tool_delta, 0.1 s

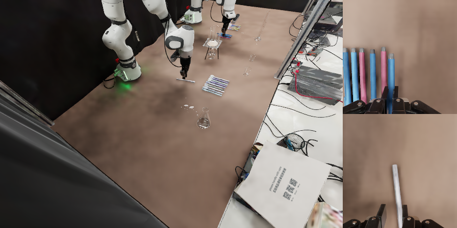R 37 794 926, -5 100 -7, 42 8 90, 25. L 441 797 1497, 0 100 0, -54 0 -84, 9. Camera 840, -7 81 59, 100 8 0

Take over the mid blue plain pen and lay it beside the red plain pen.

R490507508499498497501 L500501502500500500491
